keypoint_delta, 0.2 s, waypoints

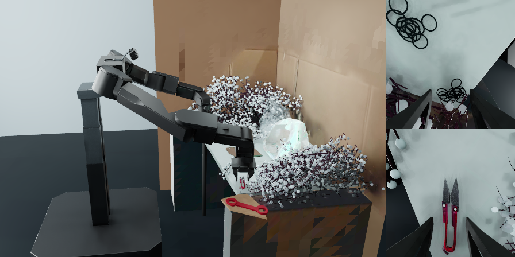R 215 767 1458, 1 98 19, 100 0 -5, 43. L 57 770 2149, -2 100 2, -79 0 -61, 51. Camera 787, 0 34 94, 100 0 0

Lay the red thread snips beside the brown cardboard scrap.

R500508500503500498494501498 L499507502494499498501500504
